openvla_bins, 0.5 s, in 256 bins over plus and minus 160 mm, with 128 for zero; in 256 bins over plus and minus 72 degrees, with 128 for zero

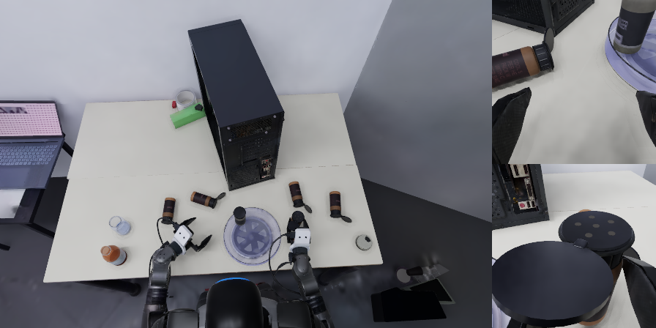R 181 202 1069, 2 -77 64, 100 2 -1, 41. L -160 230 1077, 64 -45 62, 72 63 -30, 84. Camera 1117, -1 -47 -88

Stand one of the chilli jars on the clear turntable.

128 128 129 128 128 128 0 128 128 128 128 128 128 255
